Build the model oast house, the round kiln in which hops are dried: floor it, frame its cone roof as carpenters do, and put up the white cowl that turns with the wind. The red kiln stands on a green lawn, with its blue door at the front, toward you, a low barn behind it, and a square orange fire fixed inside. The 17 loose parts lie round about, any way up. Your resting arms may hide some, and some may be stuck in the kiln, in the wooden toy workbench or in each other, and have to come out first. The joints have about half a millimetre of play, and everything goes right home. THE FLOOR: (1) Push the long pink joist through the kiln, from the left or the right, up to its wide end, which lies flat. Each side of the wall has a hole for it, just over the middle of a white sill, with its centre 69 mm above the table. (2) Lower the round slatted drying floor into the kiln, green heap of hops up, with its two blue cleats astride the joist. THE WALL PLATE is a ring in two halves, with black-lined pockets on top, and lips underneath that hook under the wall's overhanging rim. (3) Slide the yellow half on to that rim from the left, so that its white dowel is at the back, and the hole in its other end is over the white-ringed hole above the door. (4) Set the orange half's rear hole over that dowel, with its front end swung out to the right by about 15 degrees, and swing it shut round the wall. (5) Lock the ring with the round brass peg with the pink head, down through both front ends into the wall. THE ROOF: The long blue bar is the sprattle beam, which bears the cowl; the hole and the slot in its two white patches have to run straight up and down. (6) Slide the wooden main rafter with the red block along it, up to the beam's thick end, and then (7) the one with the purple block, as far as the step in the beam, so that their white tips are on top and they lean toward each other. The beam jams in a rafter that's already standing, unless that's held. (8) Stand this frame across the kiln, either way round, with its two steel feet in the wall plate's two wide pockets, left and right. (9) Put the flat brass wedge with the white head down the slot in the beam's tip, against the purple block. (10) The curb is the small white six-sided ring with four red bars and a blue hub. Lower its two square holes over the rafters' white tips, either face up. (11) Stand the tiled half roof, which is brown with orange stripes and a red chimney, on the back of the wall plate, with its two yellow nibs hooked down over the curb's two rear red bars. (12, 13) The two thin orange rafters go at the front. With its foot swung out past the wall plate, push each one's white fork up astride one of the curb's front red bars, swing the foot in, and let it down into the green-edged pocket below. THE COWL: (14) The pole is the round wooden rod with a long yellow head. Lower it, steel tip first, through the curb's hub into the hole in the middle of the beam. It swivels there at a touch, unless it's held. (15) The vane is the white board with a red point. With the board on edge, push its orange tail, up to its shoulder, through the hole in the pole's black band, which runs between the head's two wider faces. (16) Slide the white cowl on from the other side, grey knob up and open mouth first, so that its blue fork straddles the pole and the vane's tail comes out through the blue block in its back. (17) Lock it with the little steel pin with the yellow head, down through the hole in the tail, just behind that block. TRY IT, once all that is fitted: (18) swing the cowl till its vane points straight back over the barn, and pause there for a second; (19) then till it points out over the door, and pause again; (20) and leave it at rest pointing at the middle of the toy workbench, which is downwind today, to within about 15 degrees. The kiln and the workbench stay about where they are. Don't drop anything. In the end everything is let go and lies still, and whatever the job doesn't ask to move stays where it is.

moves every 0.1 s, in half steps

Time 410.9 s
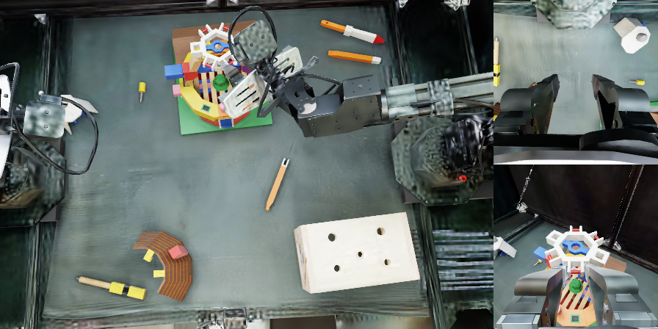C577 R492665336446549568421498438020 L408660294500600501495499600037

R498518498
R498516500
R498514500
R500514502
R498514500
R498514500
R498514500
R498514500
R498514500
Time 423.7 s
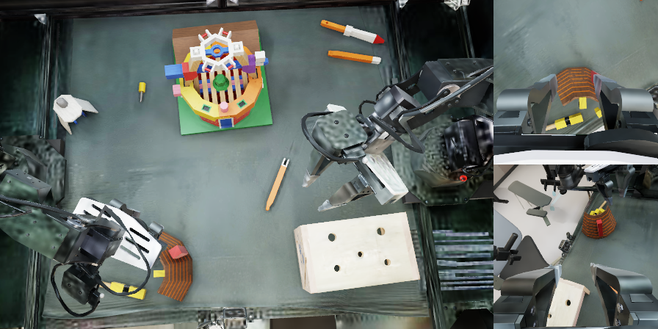C577 R525646271444567452543474414036 L457679264518597515585493447041

R553546521512498469500 L516500467502528498500
R559546525514502467500 L518500467504532496500
R551540523512502471500 L516500471504528496500
R552538527514504471500 L514502467504528496500
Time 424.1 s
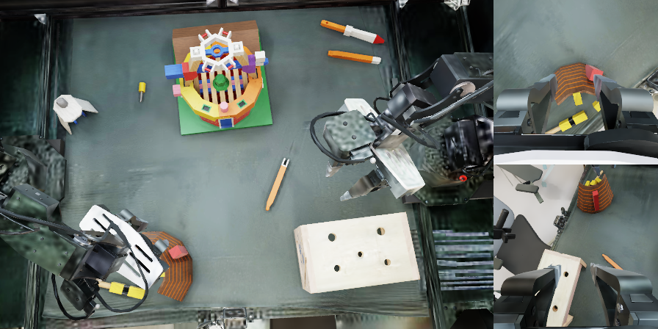C577 R535651276455579459539476411036 L459681259520597515574495433041

R558540533516504467500 L516502463504532496500
R550538529514504471500 L514498469502528496500
R552534531514506469500 L512500467502528498500
R558532535516510467500 L514504467504530498500
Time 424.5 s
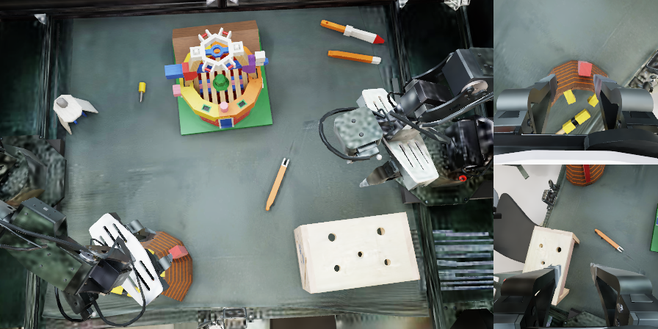C577 R544655282467589469532480407036 L462684253521597514561498421041

R548528531514510473500 L512500471504526496500
R550526535516510473500 L509512483502516496500
R558526539516512469500 L510524495498506498500
R548524531514510473500 L508524502
